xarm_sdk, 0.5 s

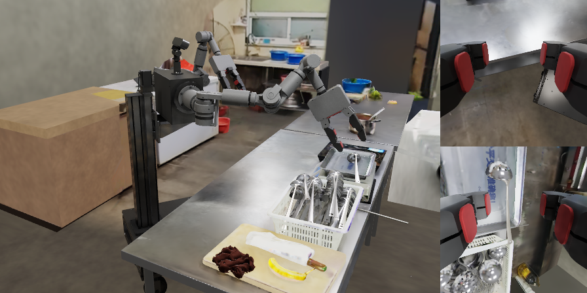R 745 -672 262, 41 -39 -82, 56 -61 56, 105. L 545 195 349, 20 -58 -79, -94 -34 1, 106. Base. Camera -578 -2052 900, 38 86 -34, 91 -41 0
right.set_servo_cartesian([744.9, -671.7, 262.5, 145.6, -1.9, 44.0])
right.set_gripper_position(841)
left.set_servo_cartesian([545.0, 194.9, 348.7, 179.0, -37.9, -69.2])
left.set_gripper_position(850)
base.move(0.0, 0.0, 0.0)

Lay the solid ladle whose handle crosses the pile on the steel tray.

right.set_servo_cartesian([653.0, -722.8, 322.3, 141.6, -1.8, 52.8])
right.set_gripper_position(850)
left.set_gripper_position(849)
base.move(0.0, 0.0, -0.1)
